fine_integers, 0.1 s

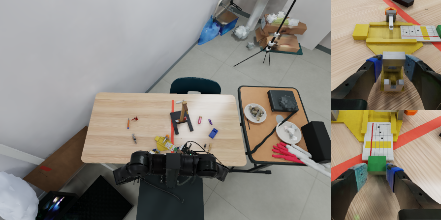R 190 -37 16, 43 75 -50, 87 -50 0, 23. L 174 99 32, 82 -46 -34, -49 -87 0, 26. Camera -160 24 1328, 46 2 -89, 4 -100 0
18999,-3667,1565,-20417,-11836,-11684,2287,17371,9927,3223,22794,-6019,16022,2602

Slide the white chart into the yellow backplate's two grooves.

19287,-3224,1652,-20376,-11809,-11700,1972,17370,9925,3223,22809,-6022,16007,0
